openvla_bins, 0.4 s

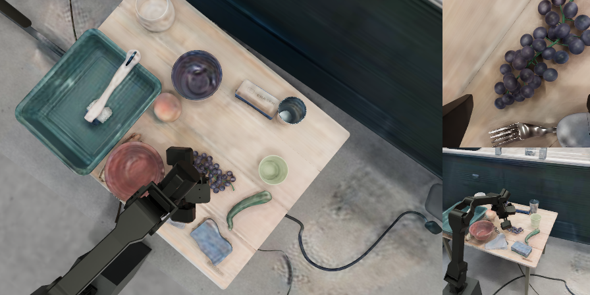R -76 74 847, 31 -24 92, 2 97 25, 85. Camera 948, -1 -8 -100

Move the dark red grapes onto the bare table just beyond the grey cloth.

done
